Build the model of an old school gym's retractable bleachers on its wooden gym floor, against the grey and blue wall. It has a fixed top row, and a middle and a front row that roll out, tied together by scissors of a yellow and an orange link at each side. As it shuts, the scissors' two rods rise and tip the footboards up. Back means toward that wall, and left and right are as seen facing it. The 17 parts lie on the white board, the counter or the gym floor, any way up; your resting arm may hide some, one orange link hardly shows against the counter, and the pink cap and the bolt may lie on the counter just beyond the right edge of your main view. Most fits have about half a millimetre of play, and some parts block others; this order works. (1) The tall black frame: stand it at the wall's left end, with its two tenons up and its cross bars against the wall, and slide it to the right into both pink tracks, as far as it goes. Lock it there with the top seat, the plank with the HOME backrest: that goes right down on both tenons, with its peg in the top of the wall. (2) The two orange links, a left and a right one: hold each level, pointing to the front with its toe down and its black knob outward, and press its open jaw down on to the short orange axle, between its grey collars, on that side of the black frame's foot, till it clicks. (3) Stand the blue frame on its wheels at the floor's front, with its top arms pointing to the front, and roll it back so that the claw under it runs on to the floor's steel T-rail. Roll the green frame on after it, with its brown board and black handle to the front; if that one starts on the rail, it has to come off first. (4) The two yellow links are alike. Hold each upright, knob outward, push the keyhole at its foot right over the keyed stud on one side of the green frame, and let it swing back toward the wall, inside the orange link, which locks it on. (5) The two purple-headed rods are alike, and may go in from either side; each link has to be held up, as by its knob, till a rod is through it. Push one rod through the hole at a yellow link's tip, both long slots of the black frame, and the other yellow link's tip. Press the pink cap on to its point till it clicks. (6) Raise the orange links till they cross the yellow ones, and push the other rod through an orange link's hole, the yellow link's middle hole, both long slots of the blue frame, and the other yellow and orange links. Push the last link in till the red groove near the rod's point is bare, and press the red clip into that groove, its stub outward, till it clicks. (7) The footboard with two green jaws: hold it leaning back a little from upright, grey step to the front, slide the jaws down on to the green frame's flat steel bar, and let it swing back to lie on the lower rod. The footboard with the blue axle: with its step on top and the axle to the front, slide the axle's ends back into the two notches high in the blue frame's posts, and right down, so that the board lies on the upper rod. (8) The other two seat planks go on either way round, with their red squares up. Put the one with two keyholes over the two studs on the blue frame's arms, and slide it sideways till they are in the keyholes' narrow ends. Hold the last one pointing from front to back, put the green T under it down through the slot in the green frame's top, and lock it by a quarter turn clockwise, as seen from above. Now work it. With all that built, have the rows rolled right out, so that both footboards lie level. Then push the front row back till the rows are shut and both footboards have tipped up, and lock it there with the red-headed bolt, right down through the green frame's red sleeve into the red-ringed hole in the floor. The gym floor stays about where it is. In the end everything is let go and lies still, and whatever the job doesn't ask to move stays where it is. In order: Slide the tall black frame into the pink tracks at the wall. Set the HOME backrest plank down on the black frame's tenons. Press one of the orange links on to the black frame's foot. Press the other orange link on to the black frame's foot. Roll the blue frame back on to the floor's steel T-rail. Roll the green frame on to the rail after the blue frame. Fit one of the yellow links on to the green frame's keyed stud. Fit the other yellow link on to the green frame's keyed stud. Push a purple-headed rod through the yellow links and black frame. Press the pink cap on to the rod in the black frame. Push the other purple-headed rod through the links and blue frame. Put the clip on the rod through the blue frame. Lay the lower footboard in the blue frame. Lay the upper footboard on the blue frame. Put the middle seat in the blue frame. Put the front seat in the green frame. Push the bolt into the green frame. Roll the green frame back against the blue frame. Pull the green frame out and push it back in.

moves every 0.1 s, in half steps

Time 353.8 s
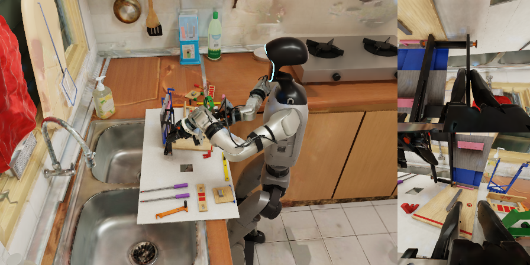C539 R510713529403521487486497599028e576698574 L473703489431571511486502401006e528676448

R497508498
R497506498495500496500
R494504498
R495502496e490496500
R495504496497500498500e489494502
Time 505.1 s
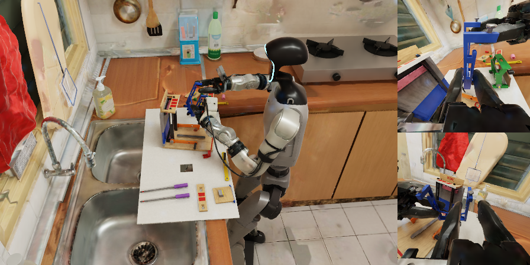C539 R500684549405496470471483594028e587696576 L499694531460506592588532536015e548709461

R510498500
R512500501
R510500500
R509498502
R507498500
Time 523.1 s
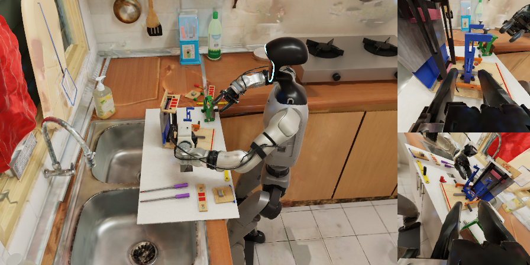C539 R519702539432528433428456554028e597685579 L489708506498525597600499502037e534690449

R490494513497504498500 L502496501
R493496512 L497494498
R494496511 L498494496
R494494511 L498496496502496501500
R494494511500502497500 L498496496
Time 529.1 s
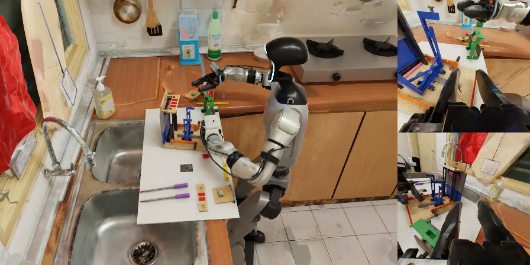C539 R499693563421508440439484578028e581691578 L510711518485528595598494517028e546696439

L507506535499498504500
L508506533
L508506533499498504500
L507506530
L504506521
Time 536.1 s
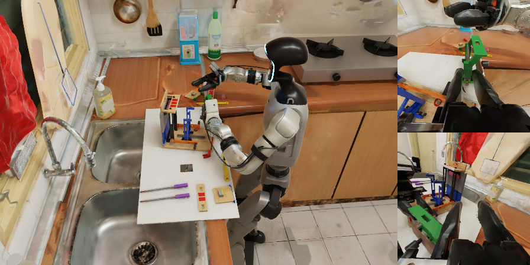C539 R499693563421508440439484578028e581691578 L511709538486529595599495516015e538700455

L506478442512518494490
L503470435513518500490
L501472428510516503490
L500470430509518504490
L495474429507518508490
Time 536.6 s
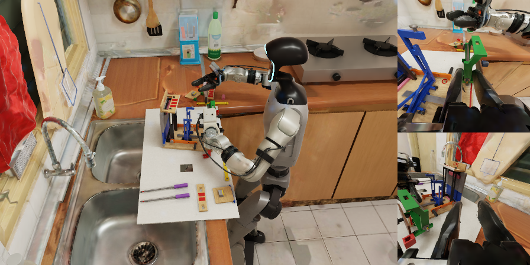C539 R499693563421508440439484578028e581691578 L512706523499524597600493503015e542696444

L489480427504516508490
L484486431501512508490
L482486437500510510490
L479488444500508510490
L482492454500508510490
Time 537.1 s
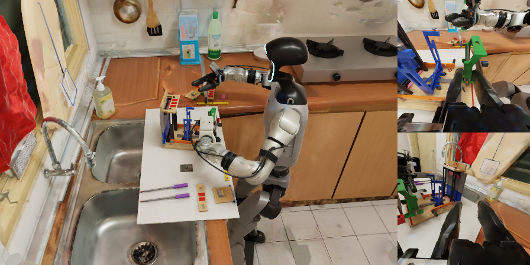C539 R499693563421508440439484578028e581691578 L510705509508525597600497493015e543692437

L483494460498504509490
L486502475500502507490
L490508487
L492512494
L494514495
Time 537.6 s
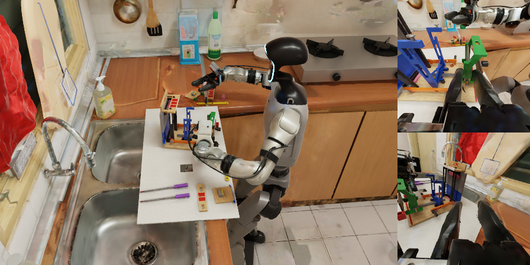C539 R499693563421508440439484578028e581691578 L509706506509526596600500491015e544692437

L495516496
L494516498
L495512496
L495506496
L495500496
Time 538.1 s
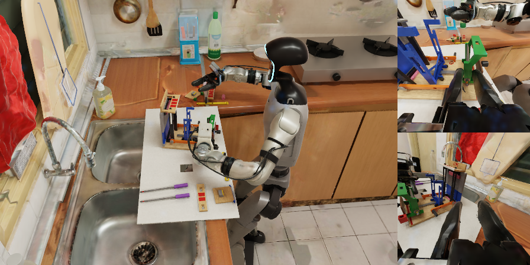C539 R499693563421508440439484578028e581691578 L509710505509526596600500491015e544693438

L495498496
L495498496
L496498499
L496498499
hold
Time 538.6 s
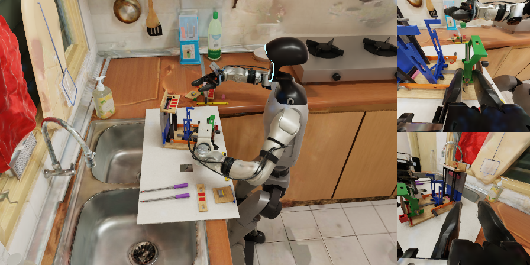C539 R499693563421508440439484578028e581691578 L509710505509526596600500491015e544693438

hold
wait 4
L500502497498498499490
L501504496496496499490
L504508495
L504510498
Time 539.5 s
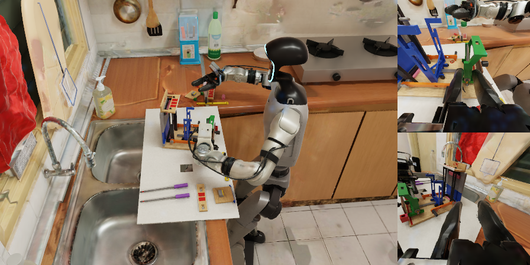C539 R499693563421508440439484578028e581691578 L508710505508527596600501492015e544693437

L501508498
L501506498
L501506498
L503504500
L503504500
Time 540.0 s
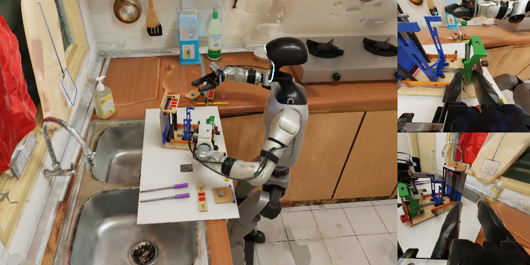C539 R499693563421508440439484578028e581691578 L508711504507527596600501492015e545693437

L503504500
hold
hold
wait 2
L496500502
L490500503502498501490
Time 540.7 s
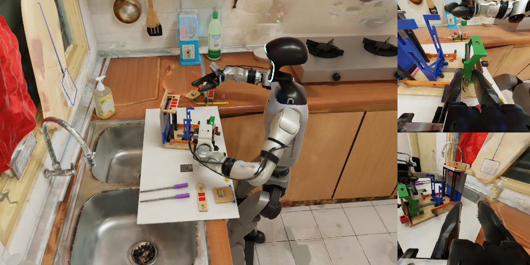C539 R499693563421508440439484578028e581691578 L509711505507527596600500492015e545693437

L486500502
L484498501
L484498498
L486498499
L486500499
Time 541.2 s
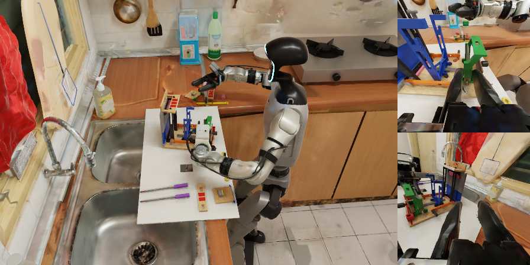C539 R499693563421508440439484578028e581691578 L506711505506527596600500493015e543694439

L486498502
L486498502
L483498502
L480498503
L478498503
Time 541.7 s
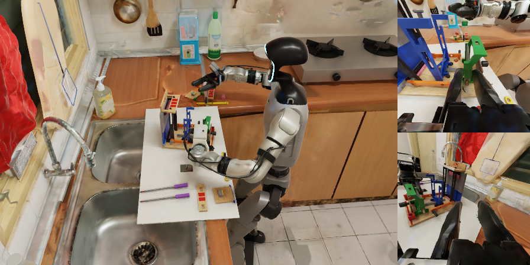C539 R499693563421508440439484578028e581691578 L505711505508527596600500491015e542693440

L500500500500500500490
L500500500500500500490
hold
L494500501
hold
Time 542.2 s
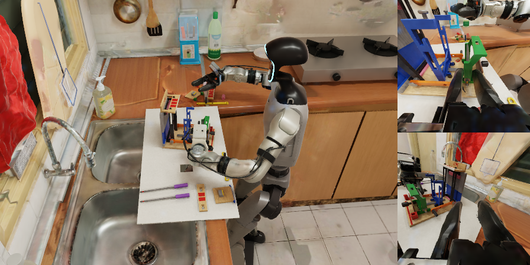C539 R499693563421508440439484578028e581691578 L503711505507527596600501493015e542693441

hold
hold
hold
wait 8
L498500499
L498500499
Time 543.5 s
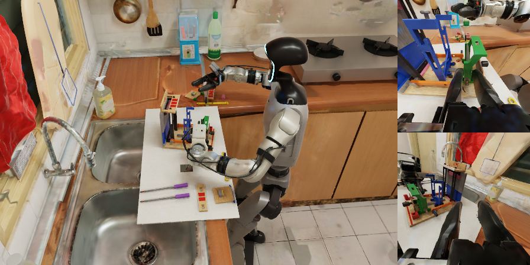C539 R499693563421508440439484578028e581691578 L503711505507527596600501493015e541693441

hold
hold
hold
L498500499500500500514
L497500500500500500514
L497500500500500500511
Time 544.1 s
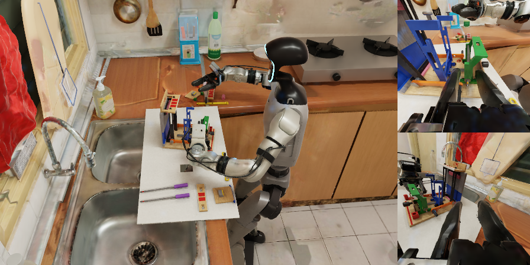C539 R499693563421508440439484578028e581691578 L503711505506527596600501493027e541693441

hold
hold
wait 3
L498496483
L497492468
L496486462
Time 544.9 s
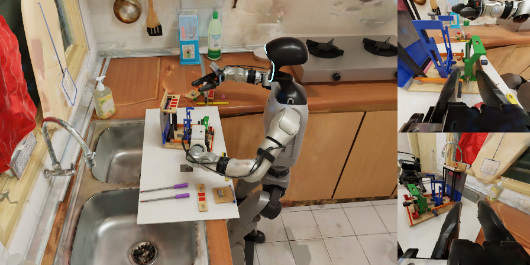C539 R499693563421508440439484578028e581691578 L502710502507527596600501493028e541693440

L496490475
L497492478
L497494478
L495494476
L497494478
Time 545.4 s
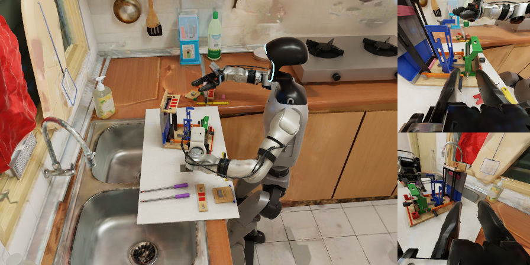C539 R499693563421508440439484578028e581691578 L502709498507527596600501493028e542691438

L498494479
L498494479
L497494480
L496498485
L497498490
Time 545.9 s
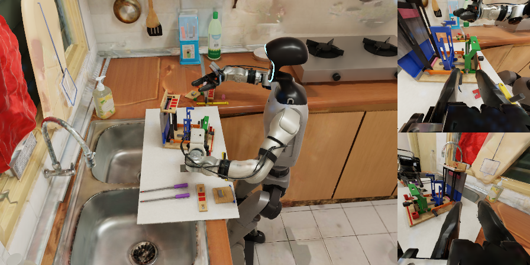C539 R499693563421508440439484578028e581691578 L501708495507527596600501493028e542690437

L498500493
L498500496
L498500496
L498500496
hold
L511498498494508511500
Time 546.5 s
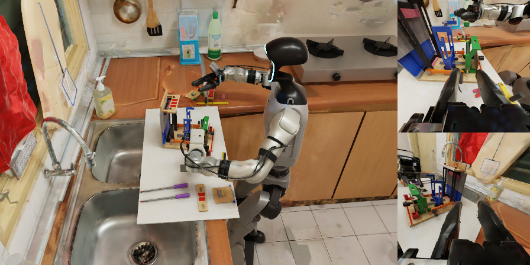C539 R499693563421508440439484578028e581691578 L501708495507527596600501493028e542690437

L522496501486516522500
L530496503482524531500
L532498504482526534500
L529498502483526537500
L527498500483526537500
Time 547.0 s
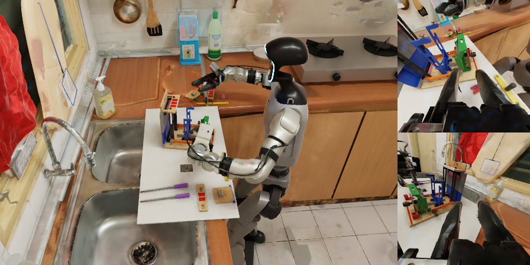C539 R499693563421508440439484578028e581691578 L507706494514540591595521476028e543687435

L526498499483526537500
L524498498483526537500
L524498495483526537500e500472487
L522500494483524537500e500470487
L521502496485524536500
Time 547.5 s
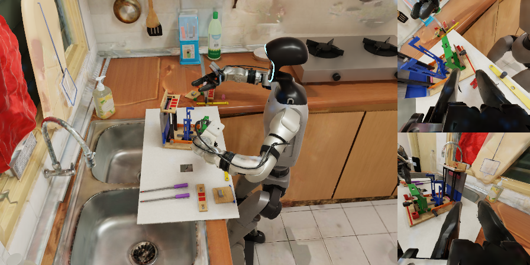C539 R499693563421508440439484578028e581691578 L512705493517555582580541456028e543682432

L522504497487524535500
L519500494487524538500
L516500492484524538500
L513500492487524538500
L513502492487524538500
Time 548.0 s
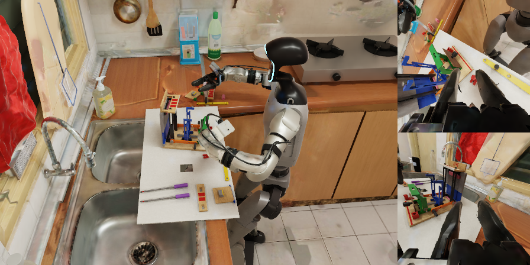C539 R499693563421508440439484578028e581691578 L516706491516567572557553438028e544679431

L512502491487524538500e504476491
L513502490485524536500e504476491
L516506489484526535500
L516508492487526535500
L513506490485526536500
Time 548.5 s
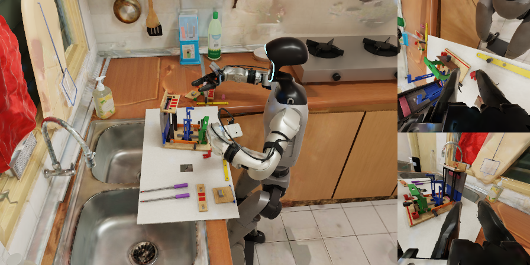C539 R499693563421508440439484578028e581691578 L519706489509578562528558424028e545675429

L511506488485524536500
L510506490487524535500
L510508490485526534500
L510508490485526534500
L510510487485526534500
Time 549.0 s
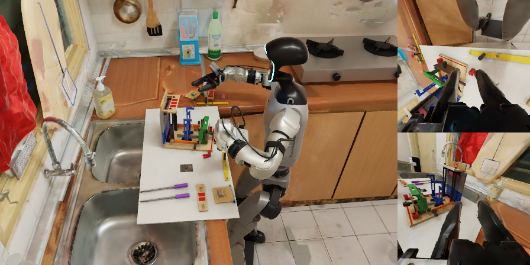C539 R499693563421508440439484578028e581691578 L522707487499585553498553415028e547673428

L510510487485526534500
L508510489485526534500
L508510489485528534500
L508510489485528534500
L508510489483528532500
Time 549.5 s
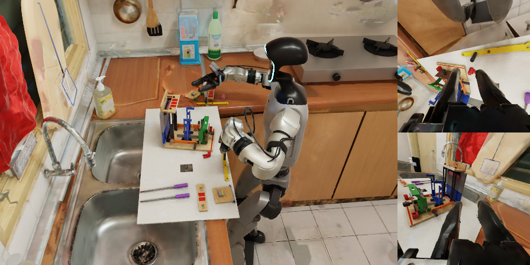C539 R499693563421508440439484578028e581691578 L524708485489589545470540413028e548673427

L508510489483526532500
L508510489485526531500
L508510489485528531500
L507510490485528534500
L507510490485528534500
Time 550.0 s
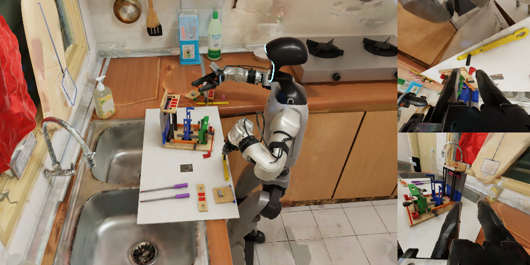C539 R499693563421508440439484578028e581691578 L527710483477590538445521419028e550673426

L506508492485528534500
L505506494486528532500
L504506495492518521500
L501504498496506509500
hold
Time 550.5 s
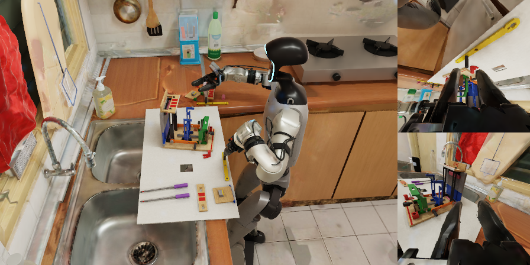C539 R499693563421508440439484578028e581691578 L528711482466587536430502429028e552674425

L500504500
L501506498
L501506498
hold
hold
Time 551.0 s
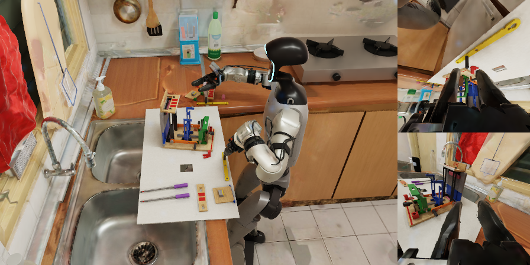C539 R499693563421508440439484578028e581691578 L529711482467587536430502429028e552674425

hold
hold
hold
L495512506
L490524510
L487530510
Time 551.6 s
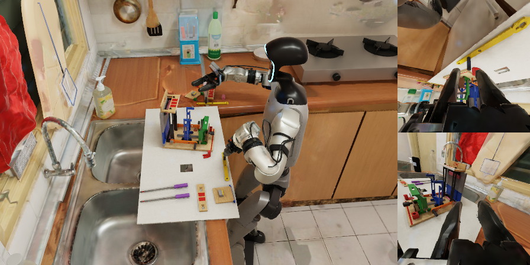C539 R499693563421508440439484578028e581691578 L528714484468587537430504429028e550677426

L486528505
L488522503
L492514501e498526509
L493510502e500524507
L493510502
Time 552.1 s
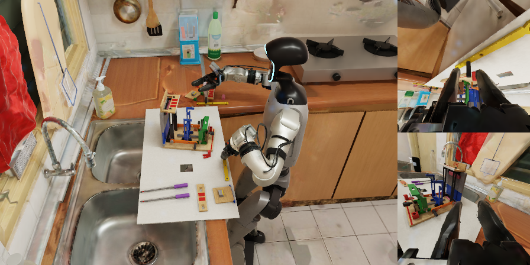C539 R499693563421508440439484578028e581691578 L526718485467587536430504428028e549683428

L490510503
L492514504
L493512502
L494506501
hold
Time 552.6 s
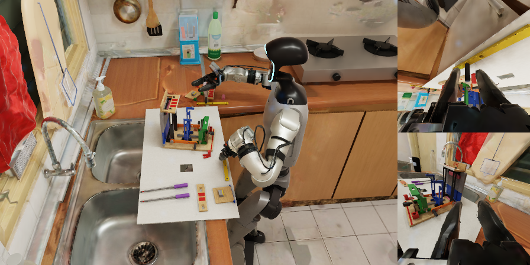C539 R499693563421508440439484578028e581691578 L525720485467587535431503428028e549685430

hold
hold
hold
L500500500502500501473
L500498500502500501473
L499498502502500501486
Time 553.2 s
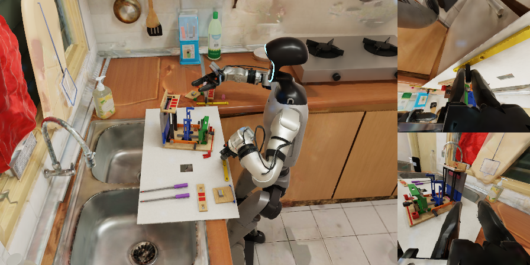C539 R499693563421508440439484578028e581691578 L525721485466587535431503428008e549685429

L500498503502502501493
L500500500502500501493
L500500500500500500493
hold
hold
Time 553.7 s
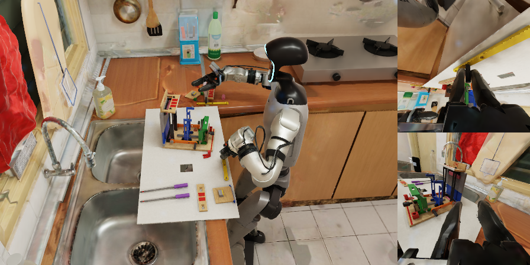C539 R499693563421508440439484578028e581691578 L525720486466587536430502428008e549685430

hold
hold
R501504488504498498500 L503490500
R501506476510498497500 L503476500
R502512467514498495500 L500468500
R502514467516498495500 L502466501
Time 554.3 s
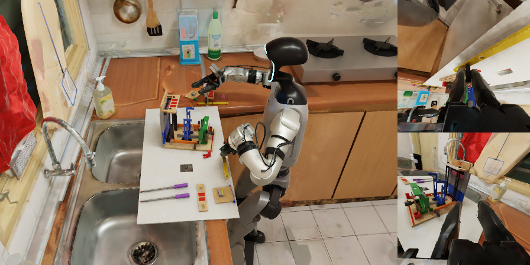C539 R499693559422512439438482576028e582691579 L525716486466587536431503428008e548682429

R502516467516498495500 L504468501
R502512477512498497500 L503478500
R502512477511498498500 L499486504507498498492
R504512475514500498500 L494488508512496497492
R504514471518500499500 L490486510516496495492
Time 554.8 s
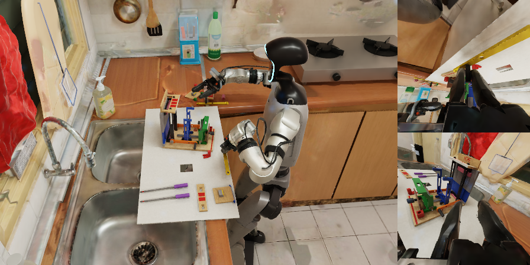C539 R499695553423518439436476573028e582690579 L525713486468586539431507428008e547680429

R507516470520500497500 L487484510516496495493
R506518472517500498500 L489486512515496496493e502518504
R509516472518500499500 L489486512516496495492e504520505
R510514470519500502500 L486484512519496494492
R511512468522500504500 L483482510519496494492
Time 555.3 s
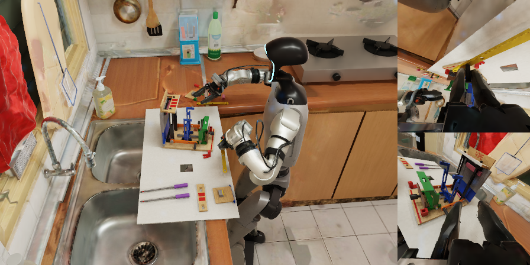C539 R501697547423525441436467569028e583688580 L523710489470583548434518427008e548682429

R511512468522500504500 L486482512522496494492
R512510471524502505500 L483482512522498494492
R513506472522502507500 L482480511524498495492
R514502471523502510500 L479478512524498495493
R511502478518502509500 L482482507520498497492
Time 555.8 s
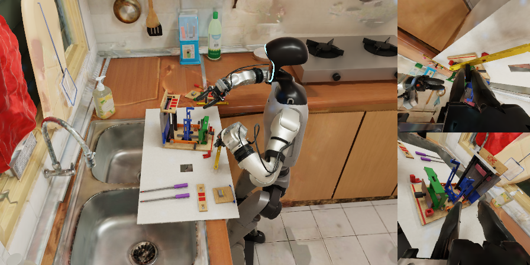C539 R503697540422530446438453563028e583686581 L520707492475574562437536431008e549686430

R513498480517502510500 L482480507520498497492
R513494480518502513500 L484480505522498497492
R515492476518502516500 L481476506525498496492
R513494482516502512500 L483482502520498497492
R509498492510502507500 L483478502522500497492
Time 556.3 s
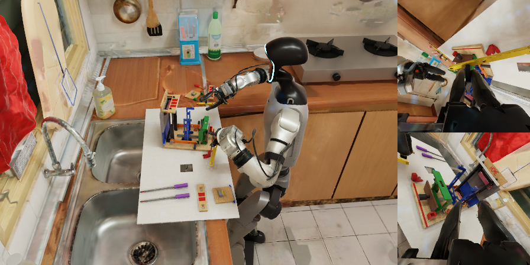C539 R506695535419529449443441557028e584685581 L517703493477565573439549437008e549689431

R503504500 L480474503528500496492
R499504502 L482474501527500498492
R499504502 L481474498528500499492
R499504502 L482472497533502499492e508512503
L485478496526500499492e508502496
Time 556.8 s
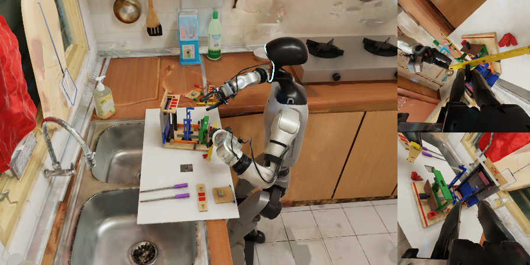C539 R506695535418529450444439557028e584685581 L514698494480546587441565452008e550695434

L484478491527500500493
L482468494536502502492
L486478492526500502492
L484482488525500504492e509508502
L484478488531500505492e513508500
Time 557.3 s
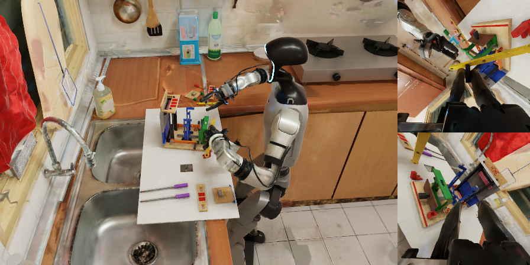C539 R506695535418529451445439557028e584685581 L512694494481527594441574467008e551698436

L476478485540498507492
L476476485543498509492
L473484482540496513493
Re500488503 L473490482538494513493e518508499
Re500488503 L481494488524496511493e516498489
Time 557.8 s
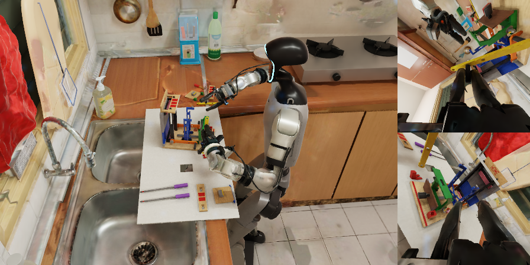C539 R506695535418529451445439557028e584685581 L507690490478495597438578490008e555703439

L484498495522498511492
L484498501526500512492
L483504500524498511492
L486508502518500509492e501498498
L490508507516500509492e498494493
